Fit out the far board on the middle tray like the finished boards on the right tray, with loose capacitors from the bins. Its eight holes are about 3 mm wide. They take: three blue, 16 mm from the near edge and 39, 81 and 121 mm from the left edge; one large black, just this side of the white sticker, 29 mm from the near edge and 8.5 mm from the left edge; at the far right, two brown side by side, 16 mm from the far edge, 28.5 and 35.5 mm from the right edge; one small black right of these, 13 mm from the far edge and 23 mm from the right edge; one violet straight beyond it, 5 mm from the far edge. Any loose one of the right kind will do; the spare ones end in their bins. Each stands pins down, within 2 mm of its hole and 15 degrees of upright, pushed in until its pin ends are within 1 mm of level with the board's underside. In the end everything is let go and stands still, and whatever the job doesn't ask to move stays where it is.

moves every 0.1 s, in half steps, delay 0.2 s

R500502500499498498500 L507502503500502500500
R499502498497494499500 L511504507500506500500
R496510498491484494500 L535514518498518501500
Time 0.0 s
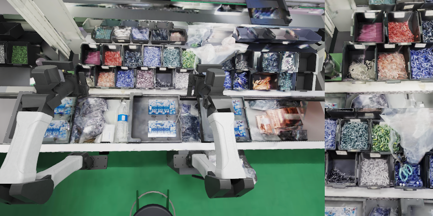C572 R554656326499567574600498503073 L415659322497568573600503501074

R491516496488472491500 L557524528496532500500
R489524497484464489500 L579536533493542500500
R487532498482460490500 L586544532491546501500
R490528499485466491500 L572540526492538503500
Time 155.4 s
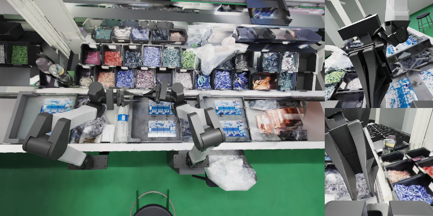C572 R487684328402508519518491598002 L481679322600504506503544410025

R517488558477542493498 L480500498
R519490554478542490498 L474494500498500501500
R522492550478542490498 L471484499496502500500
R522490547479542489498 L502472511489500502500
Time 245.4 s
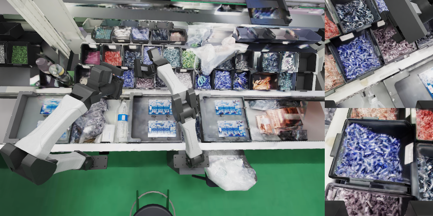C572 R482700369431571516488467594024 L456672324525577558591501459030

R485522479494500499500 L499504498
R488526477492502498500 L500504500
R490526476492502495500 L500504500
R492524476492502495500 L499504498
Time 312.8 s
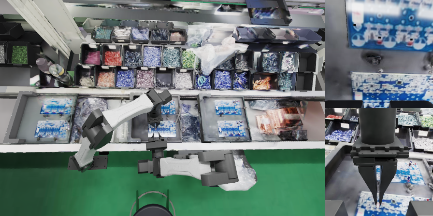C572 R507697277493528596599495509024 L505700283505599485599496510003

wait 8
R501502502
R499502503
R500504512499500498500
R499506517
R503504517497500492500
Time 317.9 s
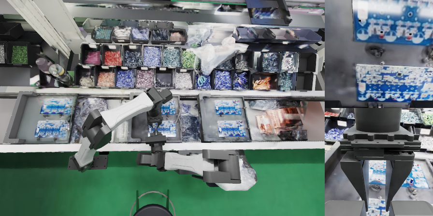C572 R506699283494530595600494508003 L504695283503599483600498510024

L505486511
L505486511
L505486511
L505488511
L502490511
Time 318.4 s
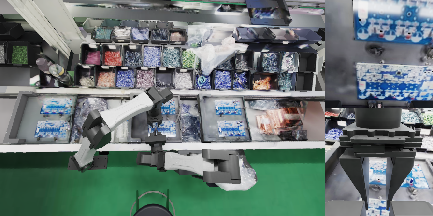C572 R506699283494530595600494508003 L504694283503599484600498510024

L500494507
L500496504
hold
hold
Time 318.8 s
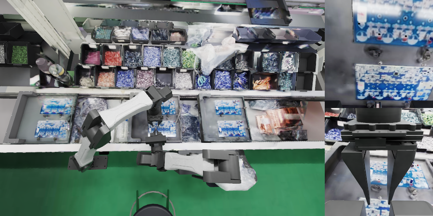C572 R506699283494530595600494508003 L504693284505599485599497511024

hold
hold
L498500501502500499489
L497500502502500499489
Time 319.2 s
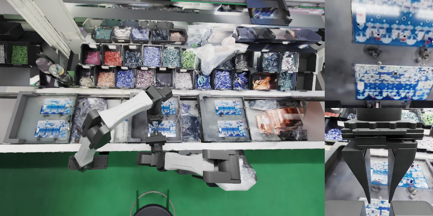C572 R506699283494530595600494508003 L504693285505599485599496510024

R501498497 L492498510503502498500
R500496496 L487494517506504494500
R500488488497502499496 L480490532510506489500
R494478483 L470486540512508485500
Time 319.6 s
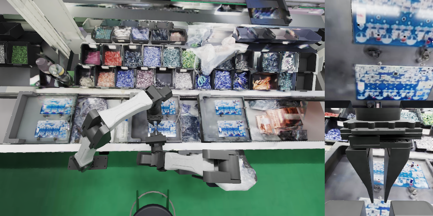C572 R506699283494530595600494508003 L504693285505599485599496509014

R480476494491512512496 L456478544517512485500
R471478506487520520496 L454470547520514483500
R470490523479530523496 L451468547523518484500
R477502535473538521496 L449470546524518485500
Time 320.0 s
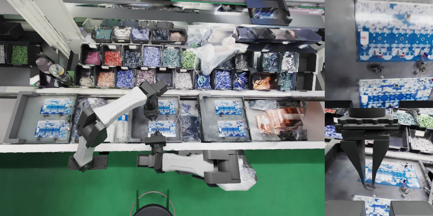C572 R508697282498532595599489505003 L501693293512599491599488506013

R485510540469540519496 L445476544525518487500
R488512541468540520496 L444478542525518487500
R490512541469542522496 L440478540525518491500
R491512543469542522496 L440476537525518491500
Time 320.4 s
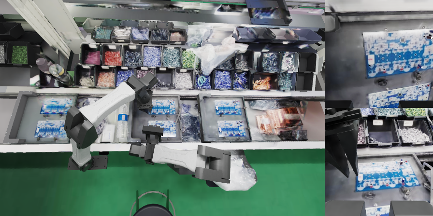C572 R506696288515541590599496485003 L494689303522598502598478498013

R493512542470542523496 L440478537526518493500
R498512542470542523496 L439478535527518495500
R500512542473542524496 L439482535528516497500
R502512541474542523496 L440484532529516498500
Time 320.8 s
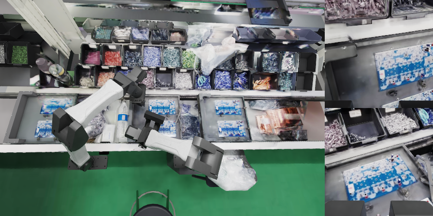C572 R507696297532555577592500462003 L485686312528595514596473488013

R505510542474544523496 L437486532529514501500
R506508543475544525496 L436488530529514501500
R509508544478546525496 L436488530530514503500
R512508542478544525496 L437488527528514504500
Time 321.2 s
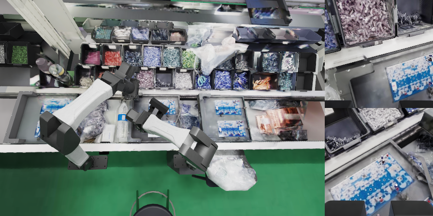C572 R509697305544566561580502440003 L477684320532591527594473478013

R514508541481544526496 L438488525529514505500
R516508542481546526496 L437490523528512506500
R518506541481546526496 L437494523527512509500
R521506541483548525496 L440496525527510509500
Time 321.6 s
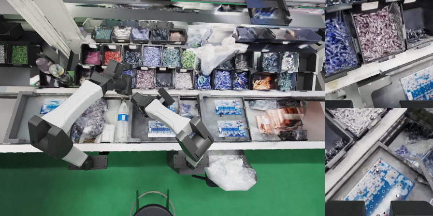C572 R513698313550575543562503422003 L468683328534585540592478469013

R523506540484548527496 L448508530525510510500
R525506541485548526496 L453516534522508510500
R524508535487542525496 L459530537521508511500
R522512531488538522496 L463542542518506510500
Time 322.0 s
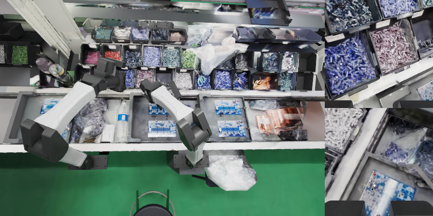C572 R519698320551583524540502408003 L460682335533579551592486463013

R514522519489526516496 L466556540513506513500
R507530512491516512496 L467570534506504513500
R499526503494508509496 L473570514498502513500
R498520501495506508496 L477570505496502509500
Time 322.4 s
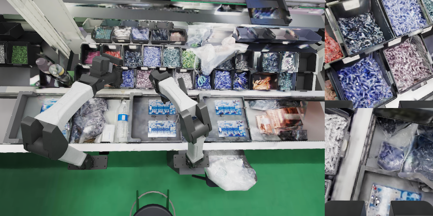C572 R524700325547587511522500402003 L455683346533571562591494459013

R501520497494504506496 L482562504498502508500
R504522495495504503496 L482560504500502507500
R505520492492502503496 L484556493494500506500
R507522489491502501496 L487554487491500505500
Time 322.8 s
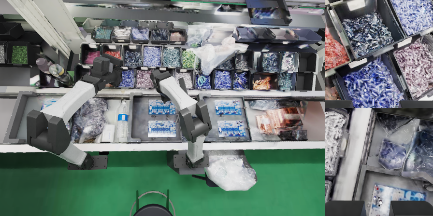C572 R524701327545589511520501402003 L452688351531569565591499458013

R508520490492502503496 L490552487493500504500
R508520490492502503496 L490552487493500504500
R510520489491502501496 L488554484493500504500
R510520489491502501496 L489556483492498503500
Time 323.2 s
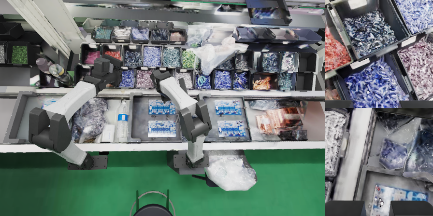C572 R524702327545589511520502402003 L451691352531569566590500457013

R511522491491502501496 L489554483490498504500
R511522491491502501496 L491552482490498504500
R510522489491500501496 L491546482492498503500
R507520489491500501496 L491540482492498503500
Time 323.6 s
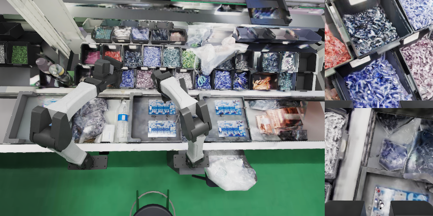C572 R525702327545589510519502402003 L451694352531569566590501457013

R507518489491500501496 L491538482492500503500
R505516490491500501496 L492536484492500503500
R505516490491500501496 L494536483492500503500
R505516490493500500496 L494536483492500503500
R504510491 L495530484492500503500
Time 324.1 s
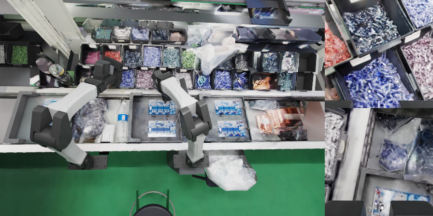C572 R525703327545589509518501402003 L451695352530569566590501457013

R500504496 L496518490
L498504497
hold
hold
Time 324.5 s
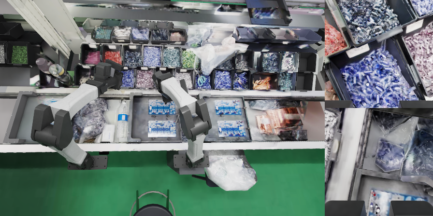C572 R526705326545589507518498402003 L450700350530572563590501457013

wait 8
R487482498
R476466496
R479474504
R480490513508500505496
R489504509505500504496
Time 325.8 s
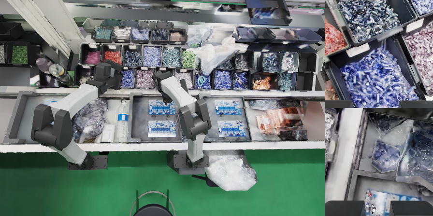C572 R526703325546589505518496402003 L450700350530572563590501457013

R493508507
R497510502
R497510499
R500510496
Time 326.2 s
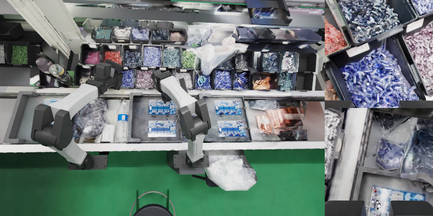C572 R525703326545589507518498402003 L450700350529572563590501457013

R504510495
R504510495
R507510496
R505508497
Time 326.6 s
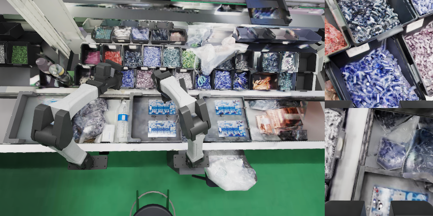C572 R525703327545589507518499402003 L450700350529572563590501457013

R507508496
R504508495
R504506495
R504506495
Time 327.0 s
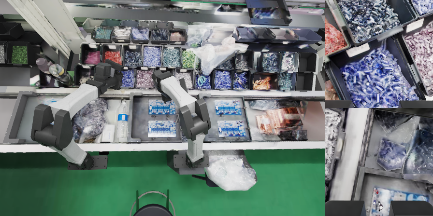C572 R525704327544589507518499402003 L450700350529572563590501457013

R504506495
R502504496
hold
hold
hold
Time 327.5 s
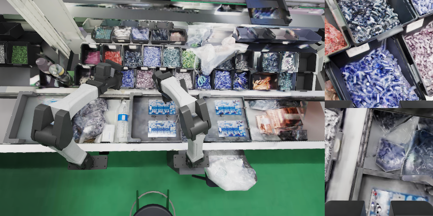C572 R526705326545589507518498402003 L450700350529572563590501457013

R500502500
R500504500
R500506500
R500508500
R500508500
R500510500
R502510499
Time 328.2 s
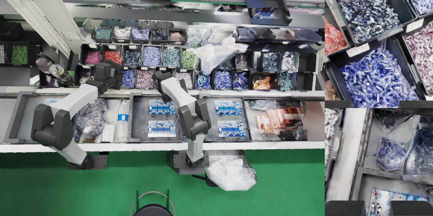C572 R525705326544589507518499402003 L450700350529572563590501457013

R502510499
R502508499
R500506500
R500506500
